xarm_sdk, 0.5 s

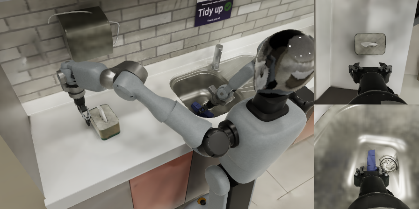R 513 -179 -176, 42 14 -90, 18 -98 -7, 57. L 526 566 120, 0 0 -100, -99 -11 0, 99. Camera -363 627 1056, 62 -33 -71, -46 -89 1
right.set_servo_cartesian([512.6, -179.4, -176.4, -175.5, -25.8, 8.7])
right.set_gripper_position(480)
left.set_servo_cartesian([525.7, 565.7, 119.9, 179.9, 0.0, -83.9])
left.set_gripper_position(824)

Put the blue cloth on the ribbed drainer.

right.set_servo_cartesian([514.0, -178.3, -175.5, -175.5, -25.7, 8.6])
right.set_gripper_position(143)
left.set_servo_cartesian([525.6, 565.8, 120.0, 179.9, 0.0, -83.9])
left.set_gripper_position(827)
